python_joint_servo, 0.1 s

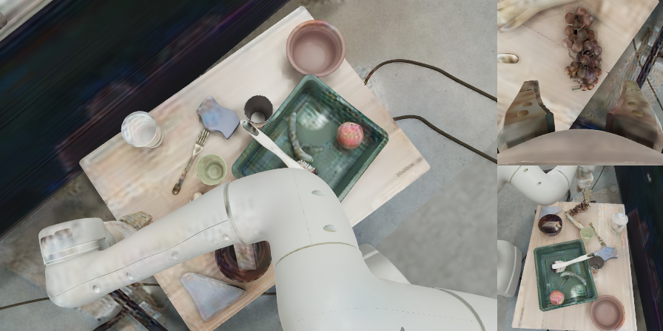R joints 34 59 43 53 -37 80 -137, 630 317 117, -2 1 -100, -45 89 2, 93. Camera 535 35 888, 8 -5 -100, -63 -78 -1
arm.servo_j([0.587, 1.025, 0.758, 0.926, -0.642, 1.398, -2.389])
arm.gripper.move(0.093)

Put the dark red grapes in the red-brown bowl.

arm.servo_j([0.597, 1.040, 0.755, 0.928, -0.658, 1.386, -2.430])
arm.gripper.move(0.092)
